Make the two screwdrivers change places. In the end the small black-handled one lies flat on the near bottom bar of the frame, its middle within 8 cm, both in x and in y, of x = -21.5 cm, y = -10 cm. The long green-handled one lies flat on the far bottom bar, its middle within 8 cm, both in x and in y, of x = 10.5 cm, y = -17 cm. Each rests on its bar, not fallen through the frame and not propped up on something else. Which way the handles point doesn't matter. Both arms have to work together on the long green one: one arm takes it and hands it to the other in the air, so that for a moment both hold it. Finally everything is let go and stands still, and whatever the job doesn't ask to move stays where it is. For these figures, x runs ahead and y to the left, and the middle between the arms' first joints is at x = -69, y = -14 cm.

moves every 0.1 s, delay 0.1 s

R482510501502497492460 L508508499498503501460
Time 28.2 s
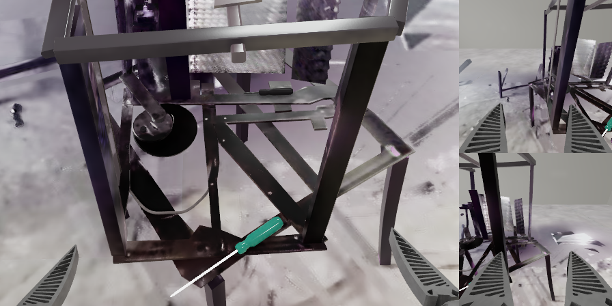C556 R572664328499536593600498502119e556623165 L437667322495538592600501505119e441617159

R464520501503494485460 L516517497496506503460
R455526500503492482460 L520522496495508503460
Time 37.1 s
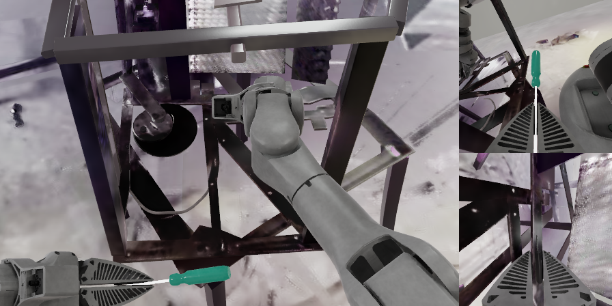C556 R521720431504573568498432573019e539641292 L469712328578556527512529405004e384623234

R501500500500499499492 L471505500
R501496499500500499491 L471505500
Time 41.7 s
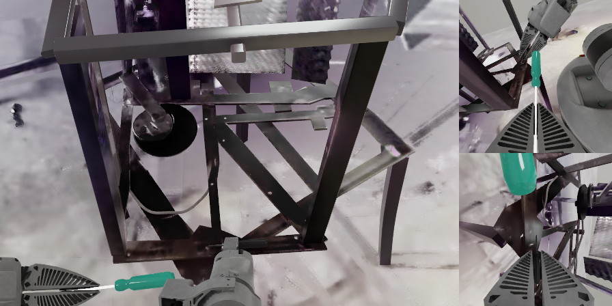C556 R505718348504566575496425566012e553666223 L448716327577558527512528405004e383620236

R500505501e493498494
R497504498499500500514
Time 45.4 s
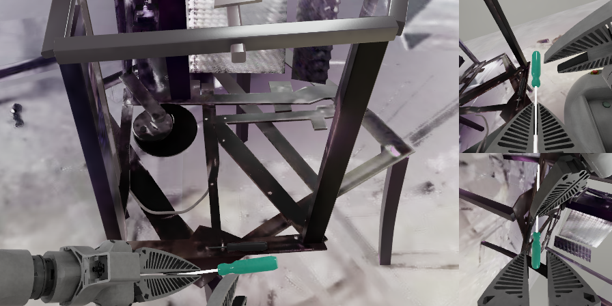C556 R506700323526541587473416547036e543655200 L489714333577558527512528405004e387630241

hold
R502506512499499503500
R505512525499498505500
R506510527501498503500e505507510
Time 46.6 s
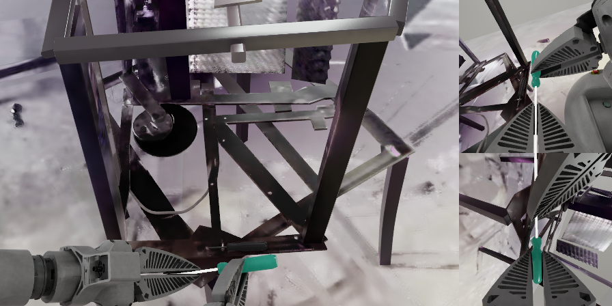C556 R508706333523543588475415547018e544658205 L489714333577558527513528405004e387630241

R502501501
hold
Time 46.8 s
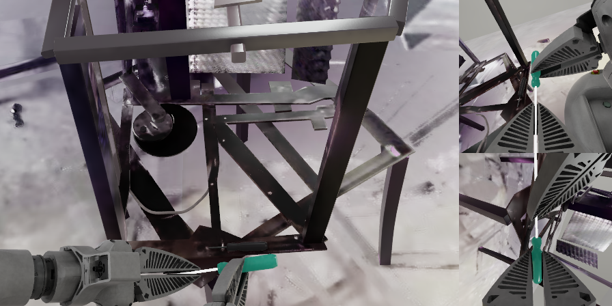C556 R508706333522543588475415547018e544658205 L489714333577558527513528405004e387630241

L499501499500500500521
L498501499500500500521
L491495497500500500515
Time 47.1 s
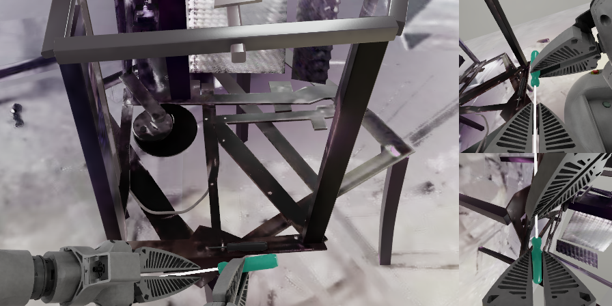C556 R508706334523542588475415547018e544658205 L489714333577558527512528405015e387630241

L484489497
R501498522499500507490e499503507 L469493493
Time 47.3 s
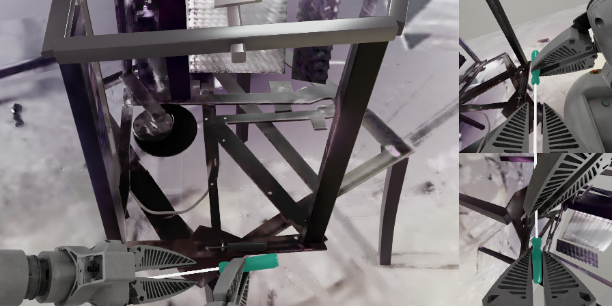C556 R508706334523543588475415547018e544658205 L487713333577558527513528405023e387629241

R502495544497500513490e502509520 L457499492
R501487556498500515490 L450503491
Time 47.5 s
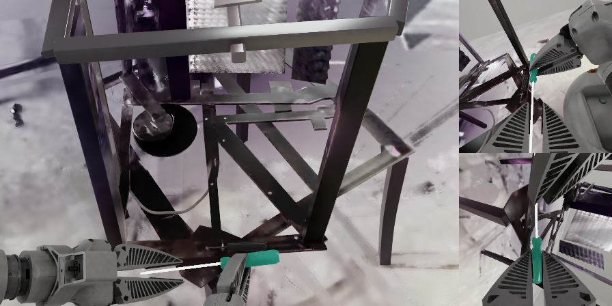C556 R509707339520546586482415550018e544659207 L479711332577558527512529405023e384624238

R501487557499500515490 L450501491500500501500
R502487558499500515490 L455494492500500504517
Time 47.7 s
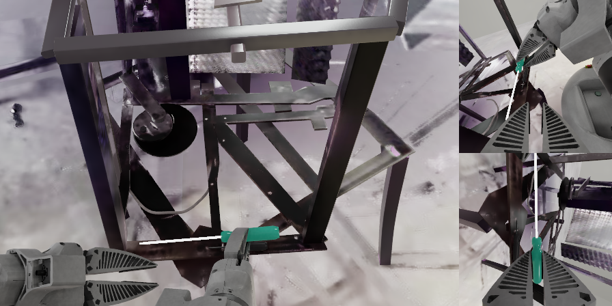C556 R509706347517550585489415552018e545661211 L472710330577558527512529405023e383621237

R502485558500500515490 L461488492499500505517
R503485558499499513490e495505539 L469487490499501506509e495484484
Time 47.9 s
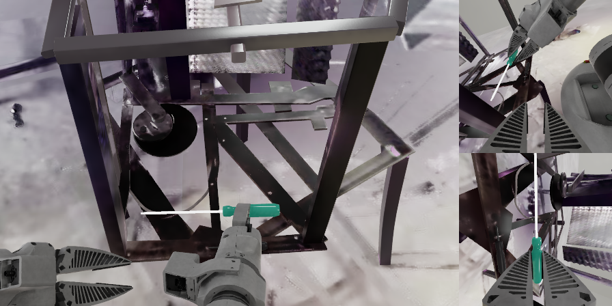C556 R510705361510554583502416554018e545664221 L460708330575560528512530405034e381615235

R504487558498499510490e492502541 L473488490499501506500e498491481
R503490555497499507490 L480491492499499504500
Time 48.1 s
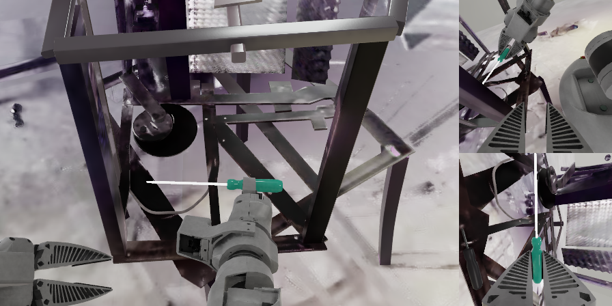C556 R512704370507556583507417555018e545665227 L455704329573563527509531405039e380612233

R507492555497499504490 L484494493498499503500
R512494555496499499490 L489497494
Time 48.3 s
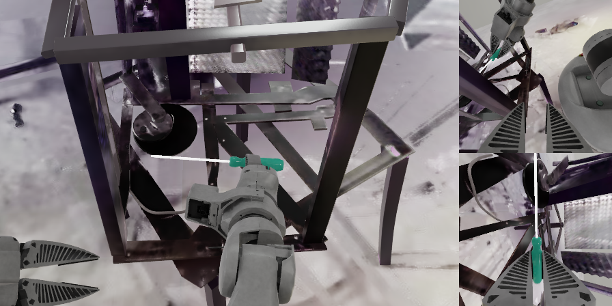C556 R513703380503559581512419558018e543665236 L450702328571565528509531405039e380610230

R515495554495499495490 L493498497499499501500
R517496553494499492490 L496499499
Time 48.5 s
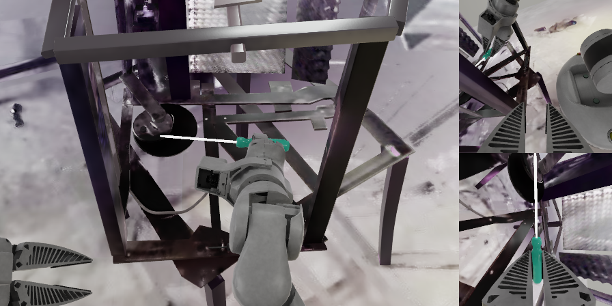C556 R516703391503561579512421561018e543664247 L448701326570566527508530405039e379609228

R519497553494499491490
R518500549494499492490
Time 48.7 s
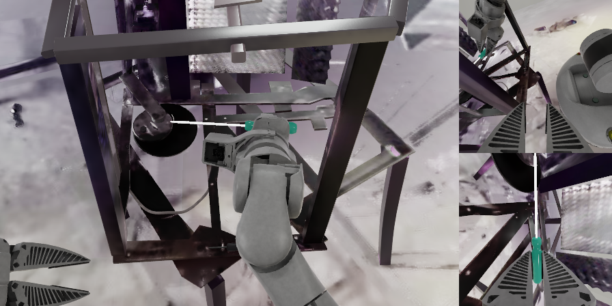C556 R521704404508565575506424565018e541660261 L447700326569567527508529405039e379608228

R516503545495499493490
R511508538496499495490
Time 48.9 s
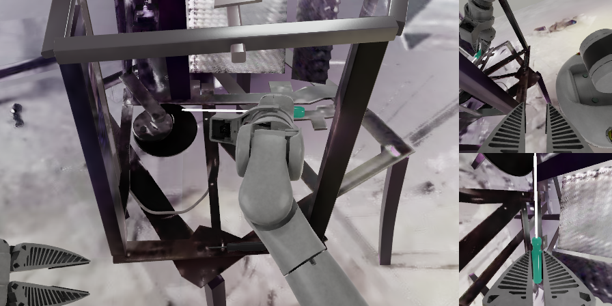C556 R525706413512568572502427568018e540656271 L447700326569567527508529405039e379608228

R508511533496499497490
R504511525497499499490
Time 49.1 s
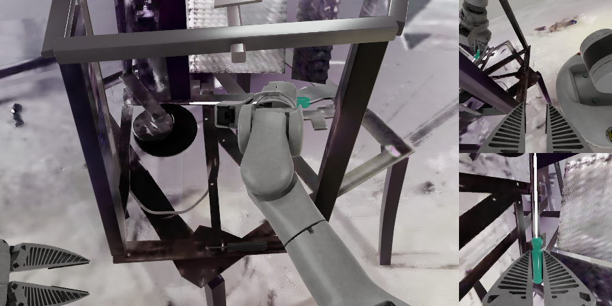C556 R528709420514570570500429571018e539651279 L447700326569567527509529405039e379608228

R502508520498499499490
R499505513e501488516
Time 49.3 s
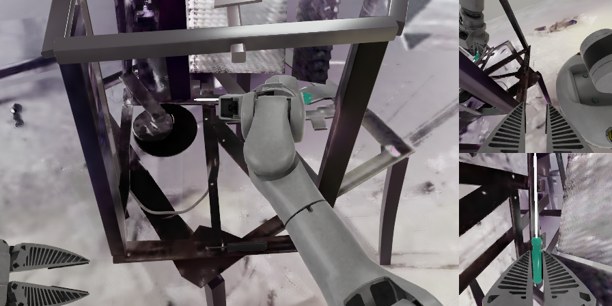C556 R530712425514571568499431572018e538647284 L447700326569567527509529405039e379608228

R498502510e503492512
R504499507
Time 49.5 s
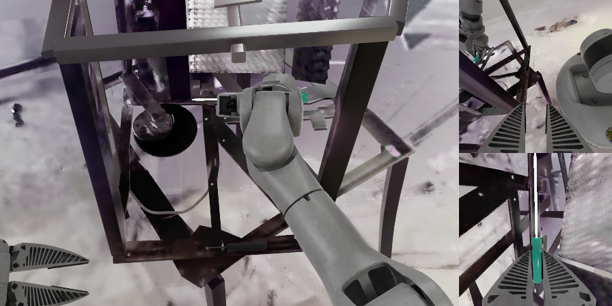C556 R529713427514572568499432573018e538645287 L447700326569567527509529405039e379608228

R502498503
R498498500
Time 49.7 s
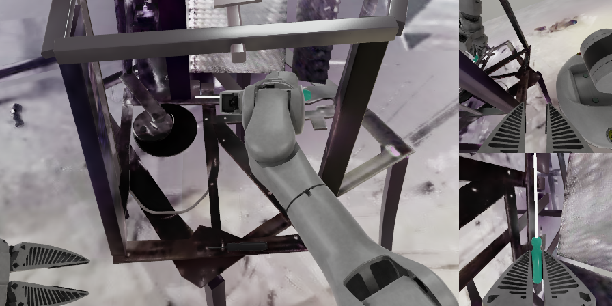C556 R530713428514572568499431573018e538644288 L447700326569567527509529405039e379608228

R498499500
hold
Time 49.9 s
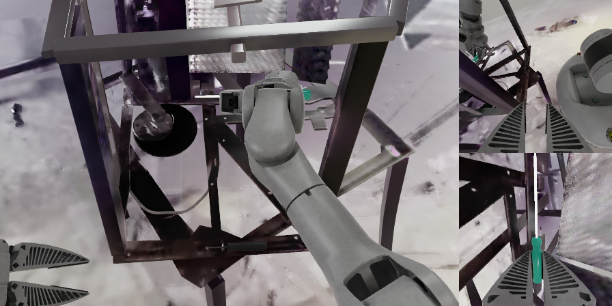C556 R530713428514572568499431573018e538644288 L447700326569567527509529405039e379608228

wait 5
R501504507499499500490
R502508513
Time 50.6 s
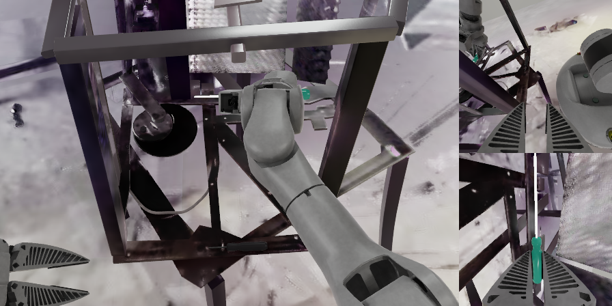C556 R530713428514572568498432573018e538644288 L447700326569567527509529405039e379608228

R501505514
R499504511
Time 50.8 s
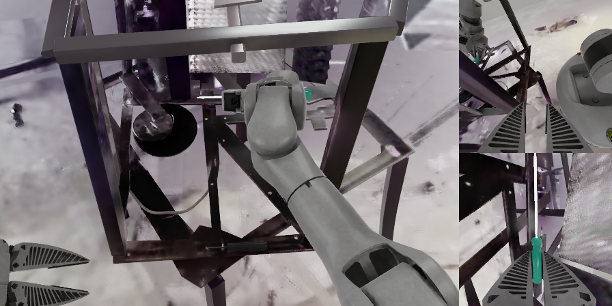C556 R531715430514573567498432573018e537642290 L447700326569567527509529405039e379608228

R498504507
R497504504
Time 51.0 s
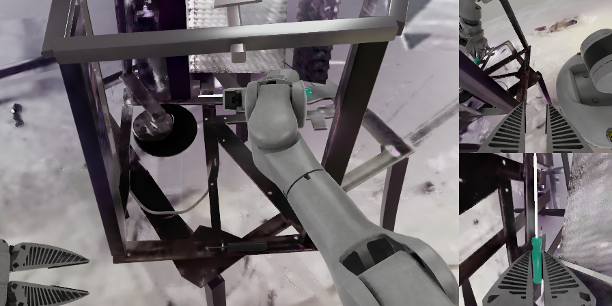C556 R531717432514572567497432573018e536638293 L447700326569567527509529405039e379608228

R496504502
R497503501
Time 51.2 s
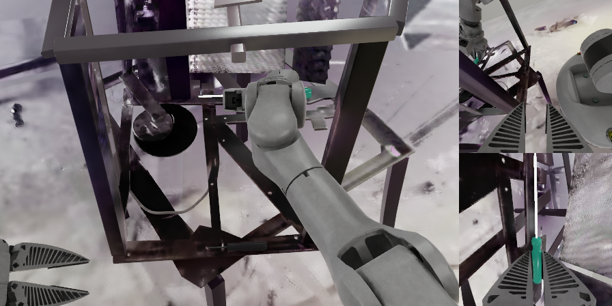C556 R531718433514572568497432573018e535637294 L447700326569567527509529405039e379608228

R497500501500500501514
R497499501500500501507
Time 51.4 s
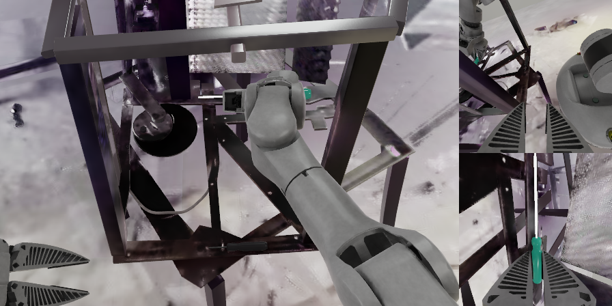C556 R531718433514572568497432573018e535637294 L447700326569567527509529405039e379608228

R496495498500500501505e508508497
R496493493e512515493
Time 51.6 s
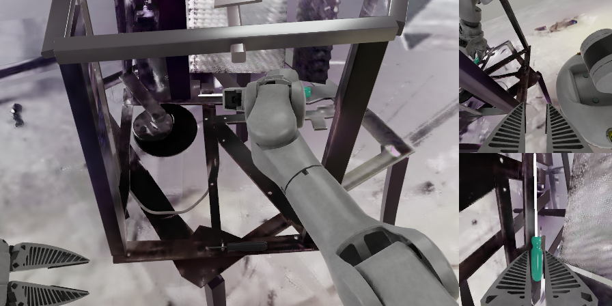C556 R530717433514572568497432573025e536637294 L447700326569567527509529405039e379608228

R501478479502500500526
R497469463503499500526
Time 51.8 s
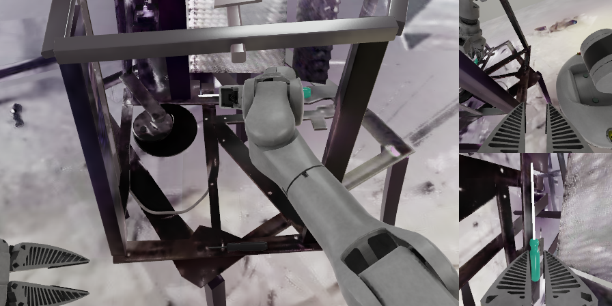C556 R529715432513572568498432573025e537639293 L447700326569567527509529405039e379608228

R494470451508498502514
R494475448513497503500
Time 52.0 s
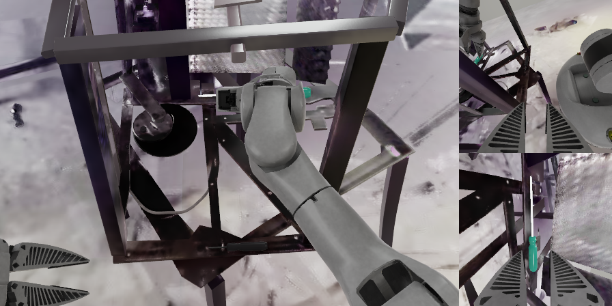C556 R527707426512571570497430572048e543648287 L447700326569567527509529405039e379608228

R494480445514497502500
R495480445513497502500
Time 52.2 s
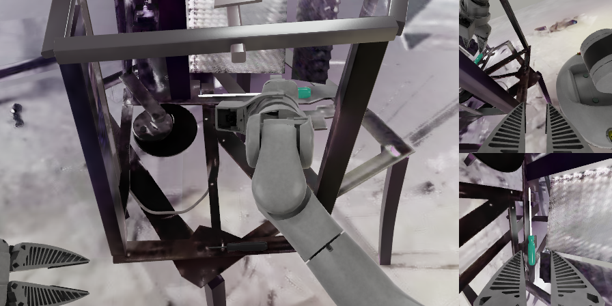C556 R525699414508562578498422562050e551659272 L447700326569567527509529405039e379608228

R498490466507498501500
R502501487
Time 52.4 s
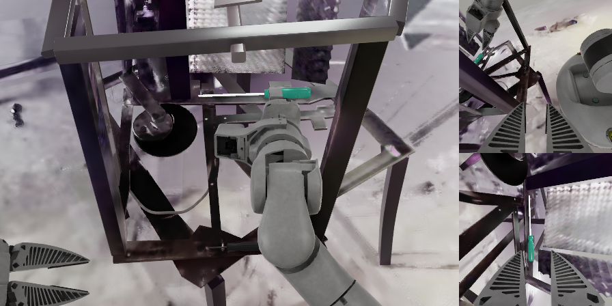C556 R524695405505556583498417556050e556664262 L447700326569567527509529405039e379608228

R503501498
R502499499
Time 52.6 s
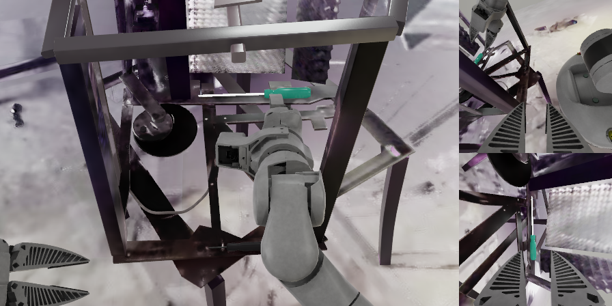C556 R524695403505555583498417555050e557665259 L447700326569567527509529405039e379608228

R502499499
R502500499
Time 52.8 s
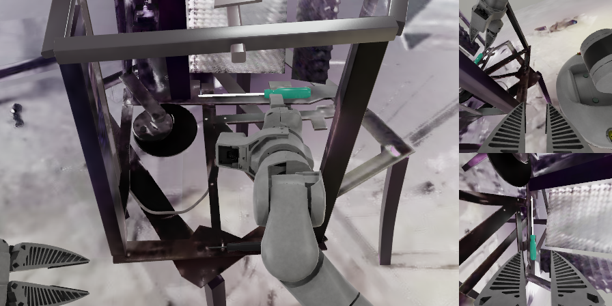C556 R524695403505555583498417555050e557665259 L447700326569567527509529405039e379608228

hold
hold
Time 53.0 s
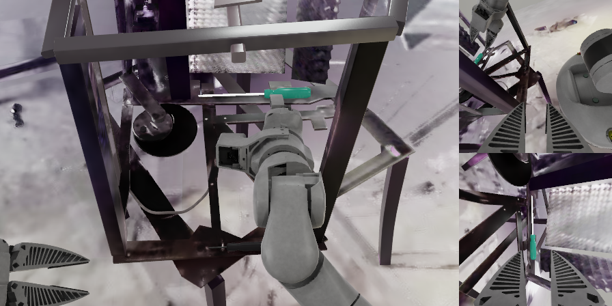C556 R524695403505555583498417555050e557665259 L447700326569567527509529405039e379608228

hold
hold
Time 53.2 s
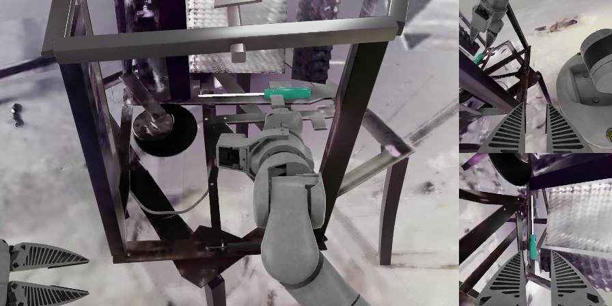C556 R525695403505555583497417555050e557665259 L447700326569567527509529405039e379608228

hold
hold
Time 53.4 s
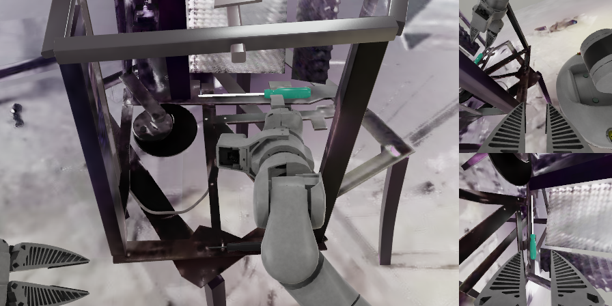C556 R525695403505555583497417555050e557665259 L447700326569567527509529405039e379608228

hold
hold
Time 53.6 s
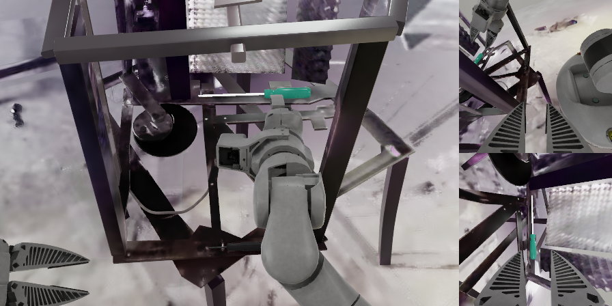C556 R525695403505555583497417555050e557665259 L447700326569567527509529405039e379608228

hold
hold
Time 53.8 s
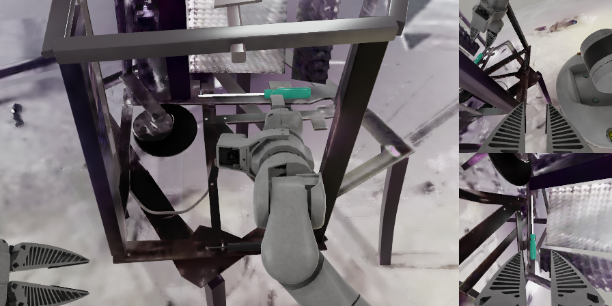C556 R525695403505555583497417555050e557665259 L447700326569567527509529405039e379608228

hold
hold
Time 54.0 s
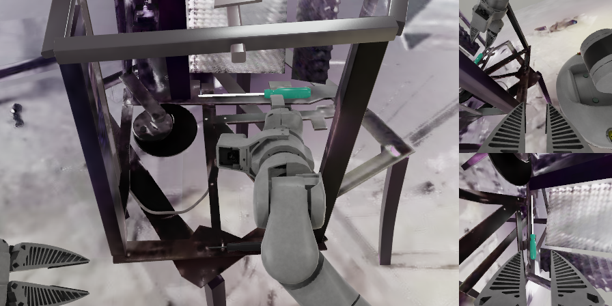C556 R525695403505555583497417555050e557665259 L447700326569567527509529405039e379608228

hold
hold
